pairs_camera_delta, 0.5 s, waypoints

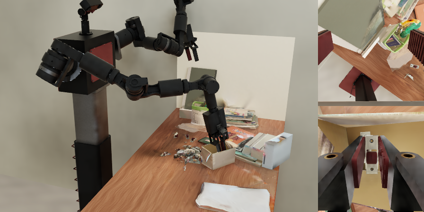R 293 216 1755, 25 90 36, -84 38 -39, 15. L 206 -268 2246, 28 93 26, 34 16 -93, 86. Camera 860, 0 -94 -34

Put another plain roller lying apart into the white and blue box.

R: position x=-1 y=+12 z=+4 rotation rx=+0.0 ry=+0.0 rz=+0.1 grip=+13
